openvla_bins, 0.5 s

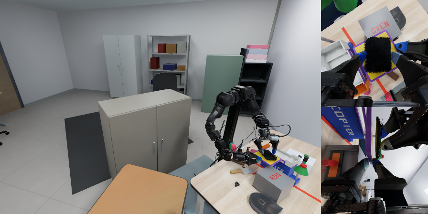R 636 334 967, 98 9 -20, 0 -92 -40, 8. L 694 297 976, -2 95 -30, -100 -1 4, 65. Camera 843, 0 -92 -39

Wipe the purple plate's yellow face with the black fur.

128 128 128 128 128 128 0 129 135 130 128 128 128 157
